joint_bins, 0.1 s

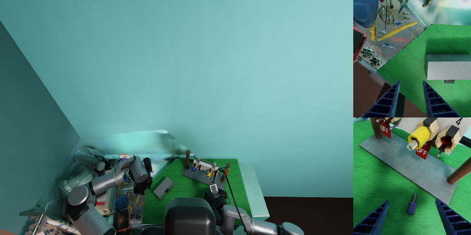R joints -25 -70 51 -144 -1 70 -23, 374 -201 150, 77 12 -62, 26 -96 13, 77. L joints -80 76 -63 -114 95 88 -21, 339 215 222, 2 3 -100, 78 -63 0, 40. Camera -65 0 1267, 71 3 -71, 2 -100 -2

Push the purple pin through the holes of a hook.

133 135 129 131 136 132 134 192 128 128 128 128 128 128 128 98
